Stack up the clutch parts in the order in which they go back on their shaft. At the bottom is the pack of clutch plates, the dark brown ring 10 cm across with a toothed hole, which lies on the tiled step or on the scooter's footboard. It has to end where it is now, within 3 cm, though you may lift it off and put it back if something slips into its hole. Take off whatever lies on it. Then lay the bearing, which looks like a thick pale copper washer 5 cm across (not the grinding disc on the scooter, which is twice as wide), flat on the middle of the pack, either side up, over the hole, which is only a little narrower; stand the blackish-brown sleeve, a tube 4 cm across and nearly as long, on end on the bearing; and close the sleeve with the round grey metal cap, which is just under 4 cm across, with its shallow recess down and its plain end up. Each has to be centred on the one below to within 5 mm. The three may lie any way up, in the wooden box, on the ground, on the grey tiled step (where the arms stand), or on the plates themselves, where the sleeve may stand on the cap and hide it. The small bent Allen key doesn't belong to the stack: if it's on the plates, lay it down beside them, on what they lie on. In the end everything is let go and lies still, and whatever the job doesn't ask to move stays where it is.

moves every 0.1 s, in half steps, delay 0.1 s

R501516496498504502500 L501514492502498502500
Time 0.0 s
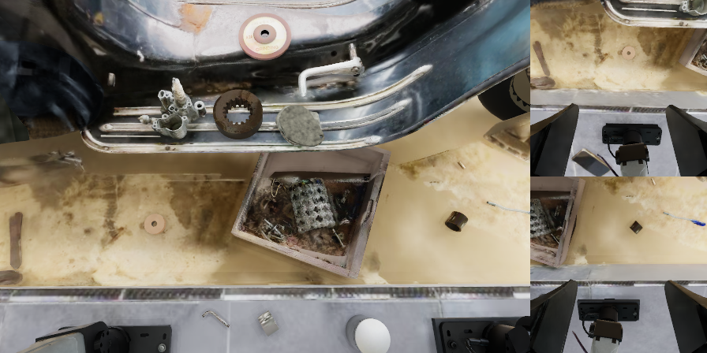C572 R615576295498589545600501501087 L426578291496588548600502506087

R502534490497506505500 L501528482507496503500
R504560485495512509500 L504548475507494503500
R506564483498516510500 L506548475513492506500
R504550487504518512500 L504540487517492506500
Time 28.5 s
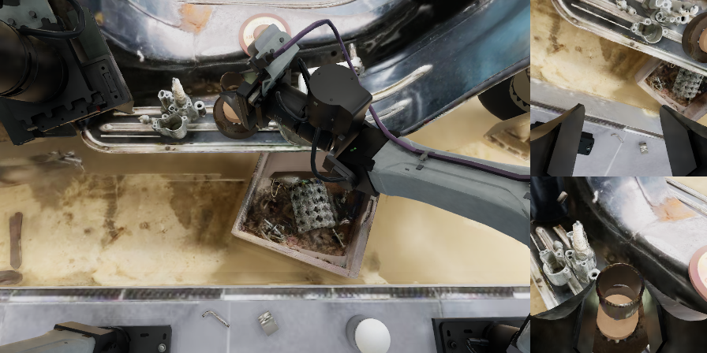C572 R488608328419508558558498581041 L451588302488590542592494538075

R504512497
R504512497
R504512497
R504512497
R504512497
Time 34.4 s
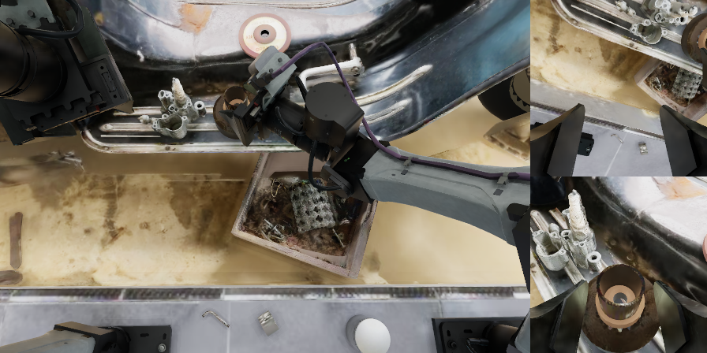C572 R488617326419510558558497581065 L451588302489590543592493538075

R500510502
R502510500
R509498493
R518484487500500500500
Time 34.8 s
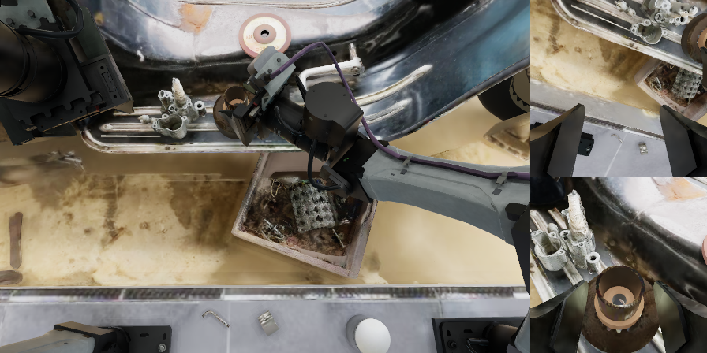C572 R488617327419510558558496581065 L451588302489590543592493538075

R538470470497498496500
R557458451497496494500
R557448451497496496500
R556440441500488486500
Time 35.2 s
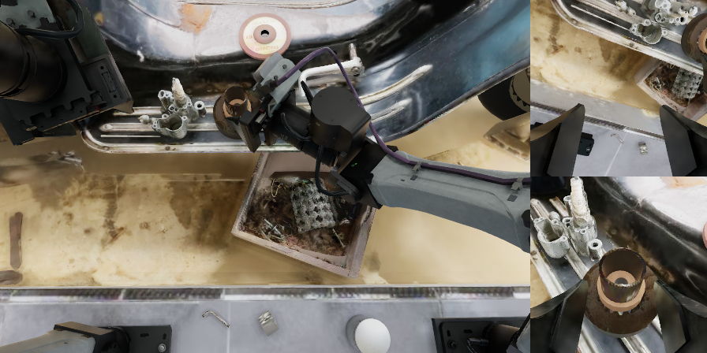C572 R492617323420513558558496581065 L451588302489590543592493538075

R554456429498480472500
R551484420496472458500
R542498419495468452500
R536520414492466449500
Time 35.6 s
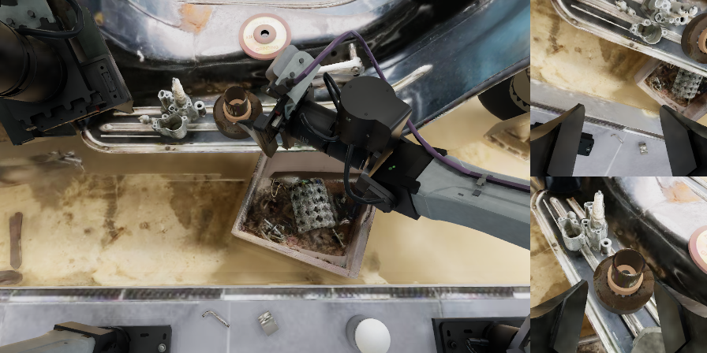C572 R497606316417519553551488585065 L451588302489590543592493538075

R530530406490464447500
R525524399490462449500
R518510388491460453500
R516506380491462455500
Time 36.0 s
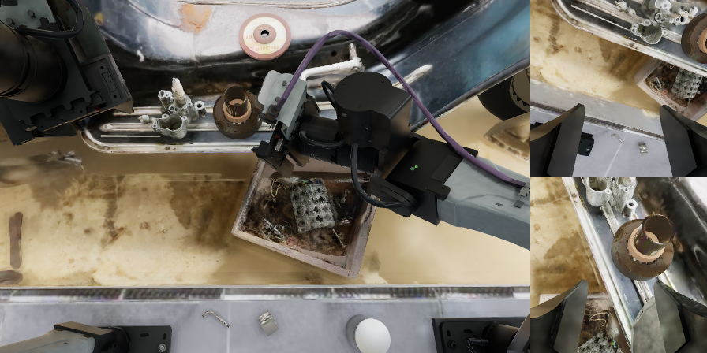C572 R500612306418541540535481592065 L451588302489590543592493538075

R520510380491466455500
R524508405493474465500
R527512409495478464500
R529510411497480464500
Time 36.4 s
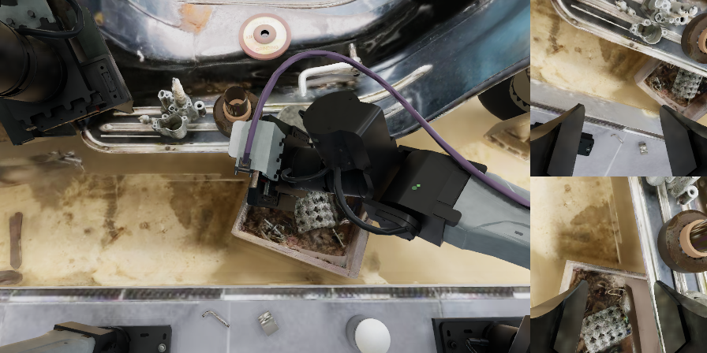C572 R498615291422558525515478597065 L451588302489590543592493538075

R527502423497484468500
R524502419497482468500
R526510419497482464500
R528512431497486468500
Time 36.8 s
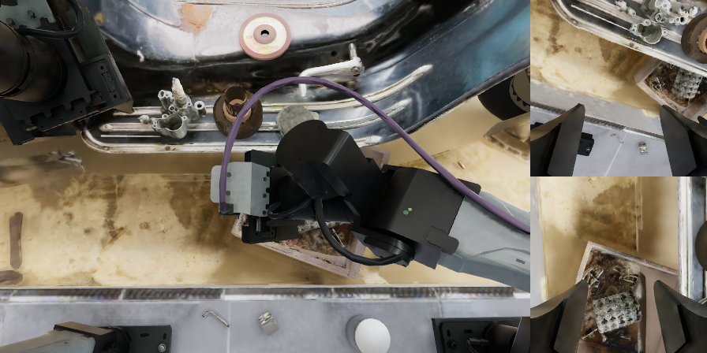C572 R497618280428568516502479598065 L451588302489590543592493538075

R529522423496482462500
R532534418495482456500
R530534433494484460500
R533538424494482458500
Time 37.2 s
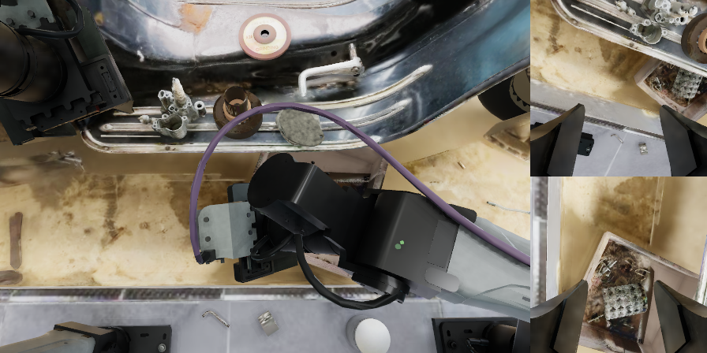C572 R496618267437577509488478597065 L451588302489590543592493538075

R540538419493482455500
R540530429496484458500
R540526419496480458500
R546528418497478454500
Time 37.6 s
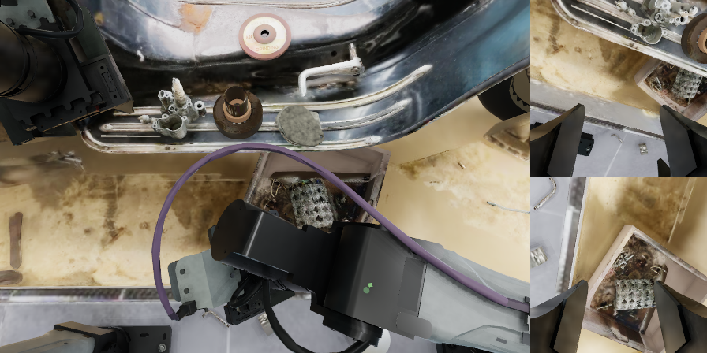C572 R495621256447585502474482595065 L451588302489590543592493538075

R546526432496482458500
R550530426497482454500
R557532423498480450500
R555528433499484456500
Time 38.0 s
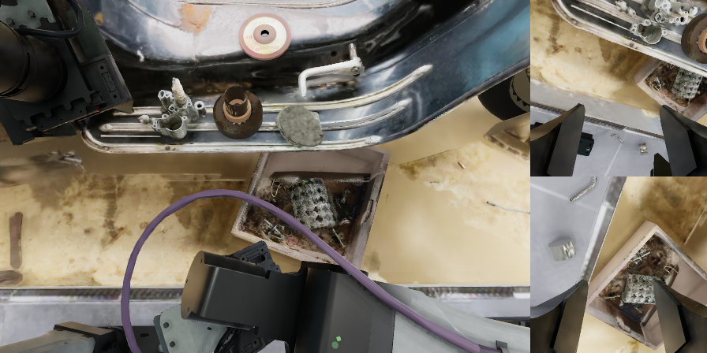C572 R494623244459591497461486591065 L451588302489590543592493538075

R561540432499482454500
R565552438499482452500
R560548453502486457500
R555562463500490462500
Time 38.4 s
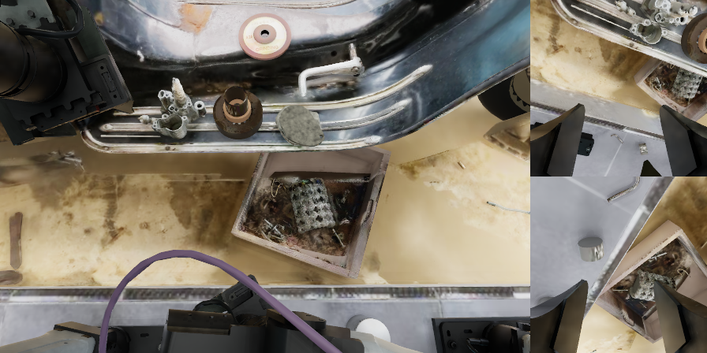C572 R495628233472596493450492586065 L451588302489590543592493538075

R551562478501494467500
R547560489502498471500
R545562493502498473500
R545560493500498476500
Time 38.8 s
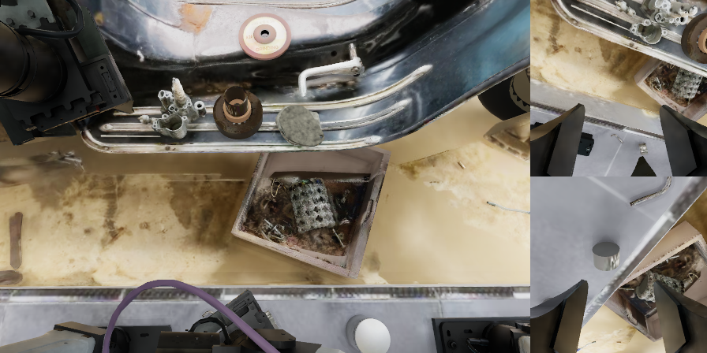C572 R496635229481598493446496584065 L451588302489590543592493538075

R544558495501500478500
R540548496501500482500
R538544496500500484500
R540540496500500484500
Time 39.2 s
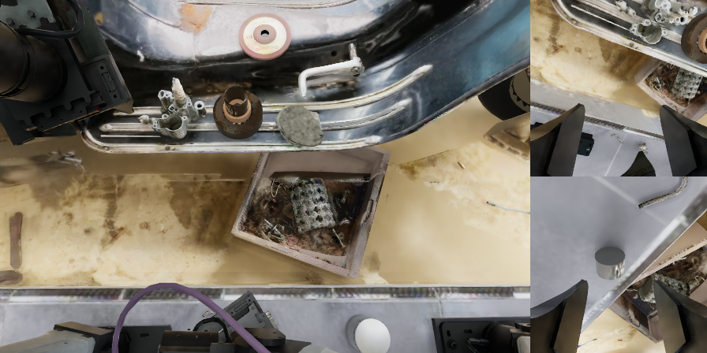C572 R497641228484598493446498584065 L451588302489590543592493538075

R540540496499500482500
R540536498499500482500
R536526495498500484500
R531516491496500486500
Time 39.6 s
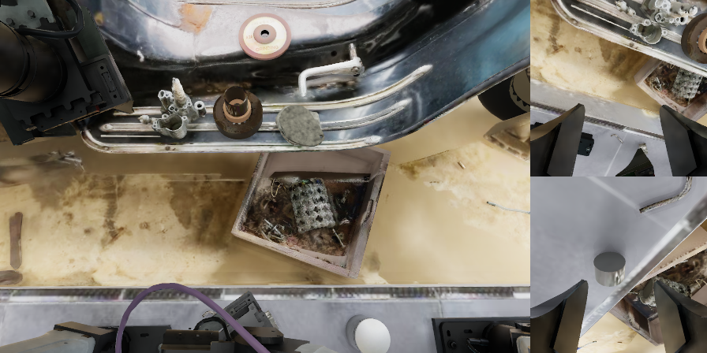C572 R497643228484599493446498584065 L451588302489590543592493538075

R533516491496500486500
R533516493498500486500
R533514493498500486500
R533516493498500486500
R535516493498500486500
R535514493498500486500
R535516493498500484500
R536516495498500484500
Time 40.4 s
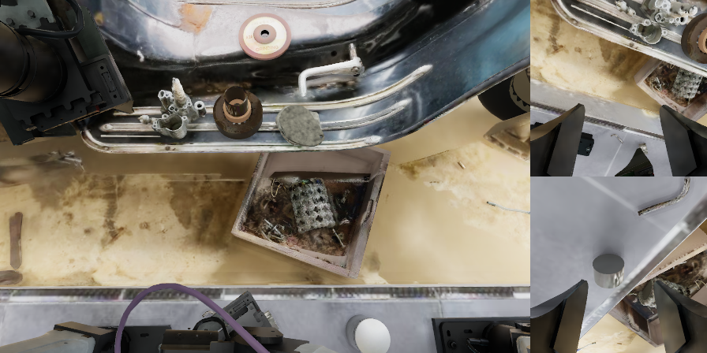C572 R496643228484598493446497584065 L451588302489590543592493538075

R536516495498500484500
R536514495498500484500
R536514495498500486500
R536514495498500486500
R536514495498500484500
R538514494498500484500
R537514492498500484500
R536514495498500484500
R536514495498500484500
R538514494498500484500
R536514495498500486500
R536514495498500484500
R536514495498500484500
R538514494498500484500
R536512495498500486500
R536512495498500486500
R538514494498500484500
R541526492498500486500
R545540491498500486500
R547552489498500484500
R543554489498500484500
R535550489498500486500
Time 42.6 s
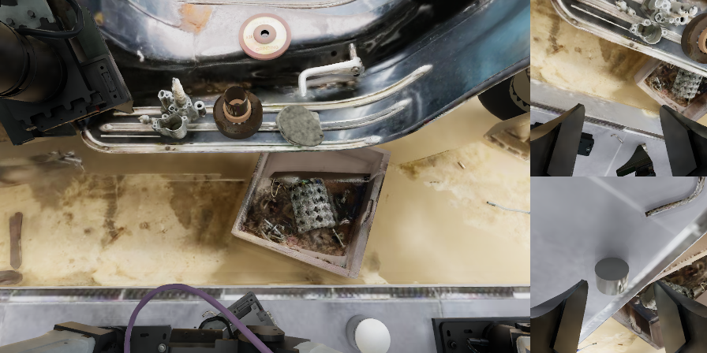C572 R498647228485599493445498584065 L451588302489590543592493538075

R535554491498500484500
R539554492497500480500
R541548492497500480500
R541536492497500482500
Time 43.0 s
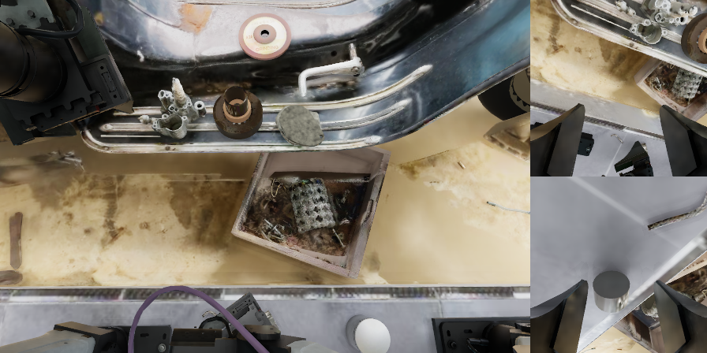C572 R497652227485599492445498583065 L451588302489590543592493538075

R541524492498500484500
R543520491498500484460
R544520493498500484460
R545520493497500482460
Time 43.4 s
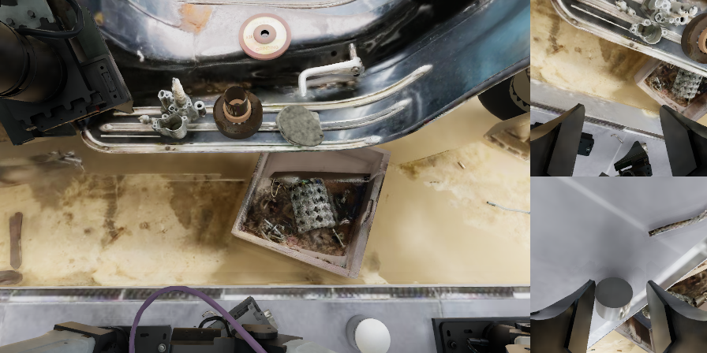C572 R496654227485599492445498583039 L451588302489590543592493538075

R545520493497500482474
R545520493497500482481
R546520495497500482500
R548520495497500482500
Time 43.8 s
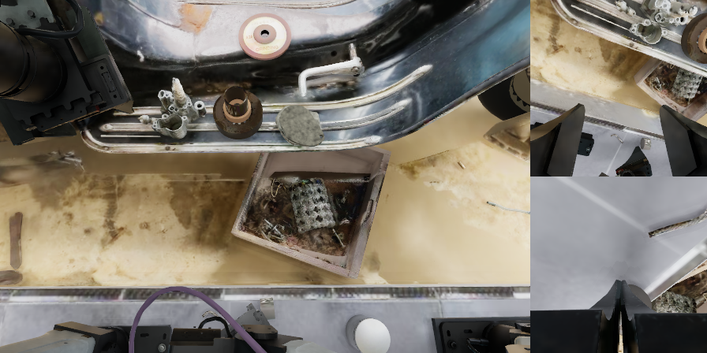C572 R496654227485599492445498583000 L451588302489590543592493538075

R548520495497500482500
R546520495497500482500
R546504495497500482500
R544488493498500484500
R542452498498502486500
R536416501497502492500
R524398523497508507500
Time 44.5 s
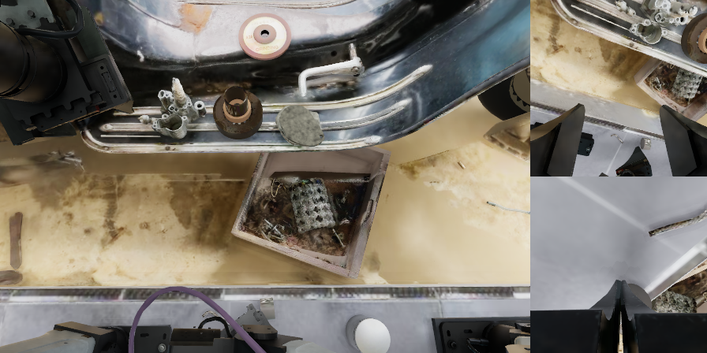C572 R496653227485599492445498583000 L451588302489590543592493538075

R517388546497516521500
R512398565496520529500
R512420581495524533500
R519458556495518521500
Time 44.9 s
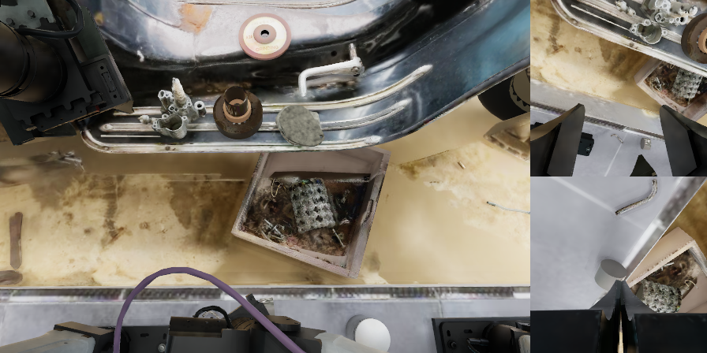C572 R494638234472596495451490586000 L451588302489590543592493538075

R512470551493518523500
R504466552495518531500
R506464540494514527500
R502450554495518535500
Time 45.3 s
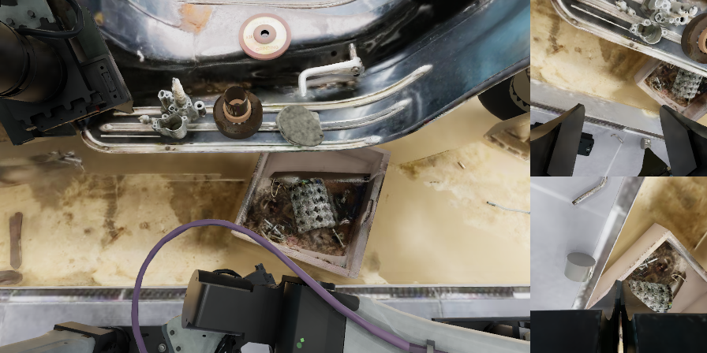C572 R494635244460592498460484590000 L451588302489590543592493538075

R495444561496520541500
R505458544495516533500
R502454552493518535500
R498450557494518541500
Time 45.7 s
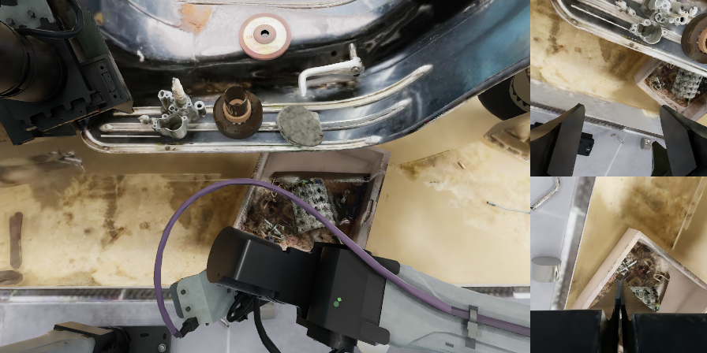C572 R493630255446584504471477593000 L451588302489590543592493538075

R502456542493516533500
R502448552494518539500
R496442555492518544500
R500450542492514538500
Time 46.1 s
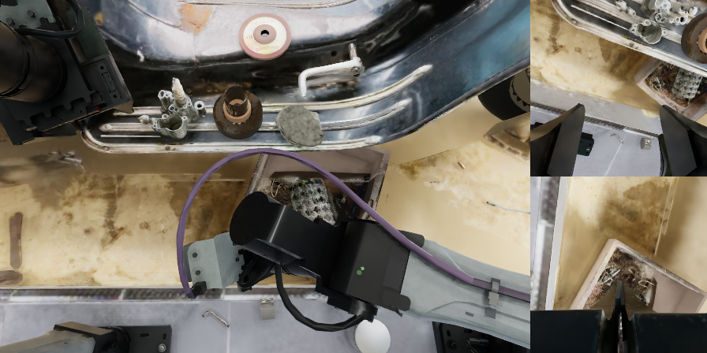C572 R492627264434575509483473595000 L451588302489590543592493538075

R500444553494516539500
R494438554494516543500
R498444543494514539500
R498440553494516541500
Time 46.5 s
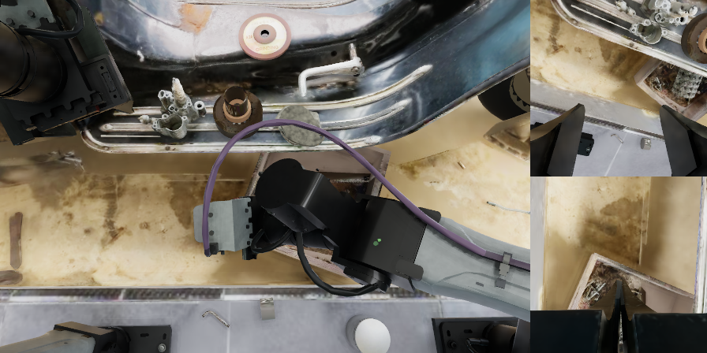C572 R491622275425564515495471596000 L451588302489590543592493538075

R495436559495518545500
R496440551494516541500
R493440558496518541500
R489442560496518541500
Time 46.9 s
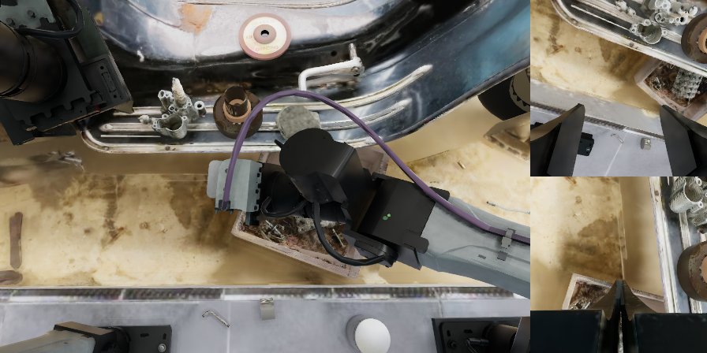C572 R490616286417550524510471595000 L451588302489590543592493538075

R490452556495516537500
R490450568496518539500
R488446579496522543500
R487432589497524549500
